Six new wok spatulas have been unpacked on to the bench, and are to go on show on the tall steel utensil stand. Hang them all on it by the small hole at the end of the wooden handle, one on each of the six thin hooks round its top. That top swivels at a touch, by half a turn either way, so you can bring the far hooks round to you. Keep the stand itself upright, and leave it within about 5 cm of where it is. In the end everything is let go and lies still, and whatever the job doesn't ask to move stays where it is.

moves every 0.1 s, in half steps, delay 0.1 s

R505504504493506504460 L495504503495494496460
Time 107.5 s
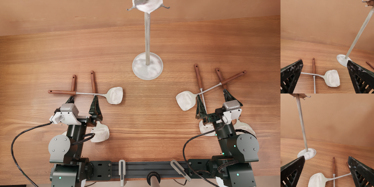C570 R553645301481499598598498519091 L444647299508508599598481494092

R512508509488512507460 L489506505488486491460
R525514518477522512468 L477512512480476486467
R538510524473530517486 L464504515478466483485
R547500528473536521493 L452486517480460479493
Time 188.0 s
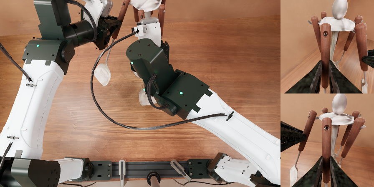C570 R497610333485532594599502515016 L480609346571535561565501424016

R518528522524504493490 L532520490509504473490
R519526519523506491490 L529520487506504475490
R517524513514504489490 L523516484500506481490
R515522510514506489490 L521516485500506481490
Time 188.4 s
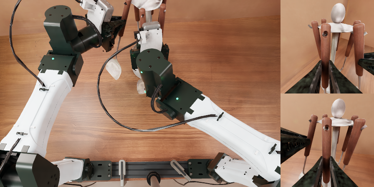C570 R497611336485516598599502515016 L482610348574519565566501425016

R513522513518506491490 L522516489506506480490
R511520514522506494490 L521514492510506478490
R509518515525506494490 L516510495509504476490
R503514510519504493490 L510508497508504479490
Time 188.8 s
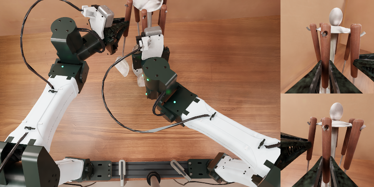C570 R498611337486501599599502514016 L485610348576504564564502423016

R503510505516504492490 L502504496505504481490
R502510503508504493490 L501502497500502488490
R502510503503504493490 L499502498498500492490
R502508503
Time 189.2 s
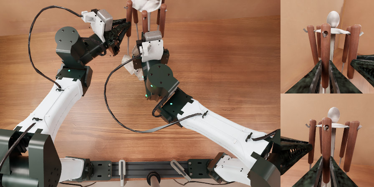C570 R499612338487494599599499513016 L486611347578497563563498422016

R499508503
R499508503
R499508503
R499508503
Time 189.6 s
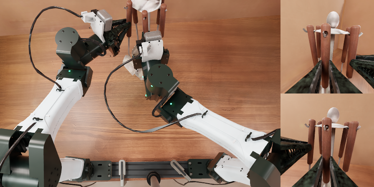C570 R499612338488494599599499512016 L486611347578497563563498422016

R498508501
R498506501
R497504499
R497504499
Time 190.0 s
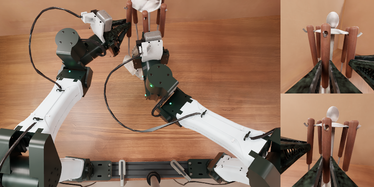C570 R499612338488494599599498512016 L486611347578496563563498422016

R497504499
R497504499
R497504499
R497504499
R497504499
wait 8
R500502500500498500515 L499500498500500500514
R499504498500500500515 L499500498500500500514
R501504483500500500512 L487500487500500500512
R504496467 L475504478
R508488444 L460500461
